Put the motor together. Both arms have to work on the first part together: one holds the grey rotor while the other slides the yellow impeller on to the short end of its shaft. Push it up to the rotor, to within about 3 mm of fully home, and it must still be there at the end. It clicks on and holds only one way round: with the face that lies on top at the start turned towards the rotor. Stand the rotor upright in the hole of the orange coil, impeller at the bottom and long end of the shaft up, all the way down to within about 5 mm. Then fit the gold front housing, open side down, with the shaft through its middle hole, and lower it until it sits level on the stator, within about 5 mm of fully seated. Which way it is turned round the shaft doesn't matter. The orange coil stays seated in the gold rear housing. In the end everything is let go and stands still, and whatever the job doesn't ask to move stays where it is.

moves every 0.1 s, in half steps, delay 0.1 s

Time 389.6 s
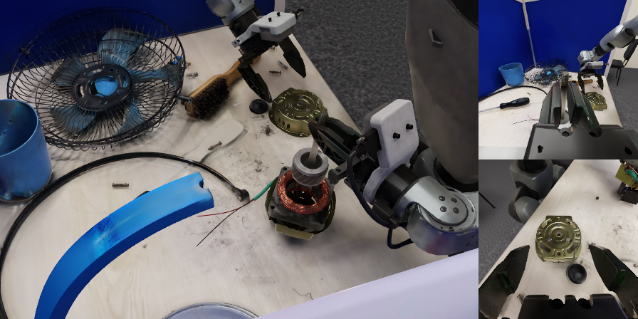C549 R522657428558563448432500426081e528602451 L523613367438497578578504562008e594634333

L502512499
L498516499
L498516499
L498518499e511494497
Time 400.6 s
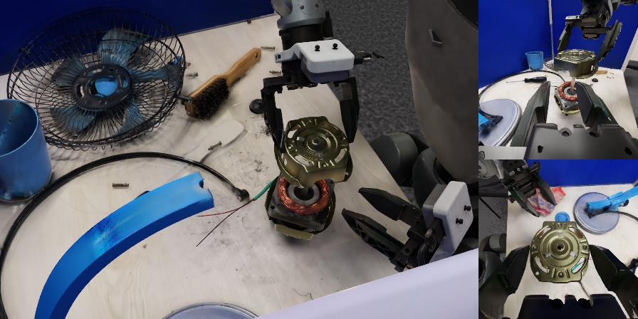C549 R525623366514570430403497477080e518578439 L533626348423496564564503577034e613626339

R504506501
R505506503
R503504503
hold
hold
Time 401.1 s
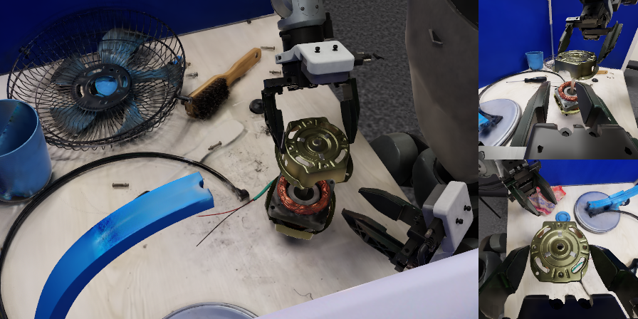C549 R526624366514570430403497477080e518578439 L533626348423496564564503577034e613626339

hold
R502502499
R502504499
R501508498
R500512500
R500512500
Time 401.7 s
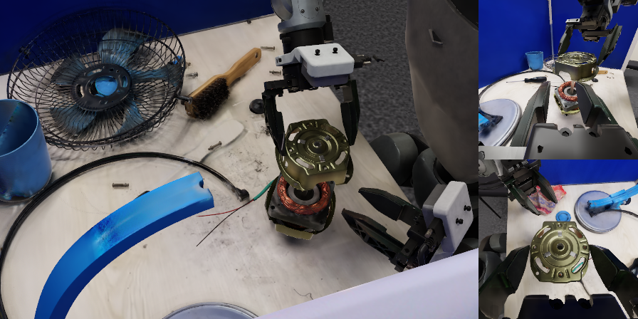C549 R526625366515570430403498477080e518579439 L533626348423496564564503577034e613626339

R500512500
R500514500
R500514500
R498514499
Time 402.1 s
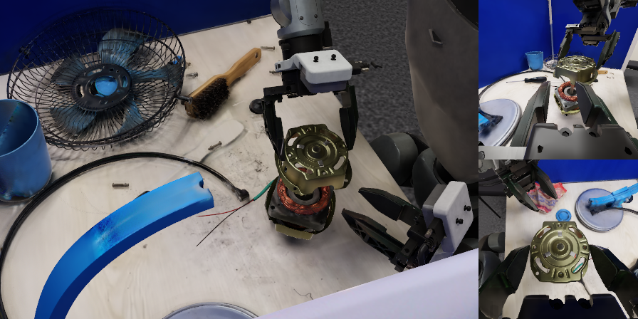C549 R526628366515570430403498477080e518580439 L533626348423496564564503577034e613626339

R499512498
R498512499
R500512500
R498514499501500502490
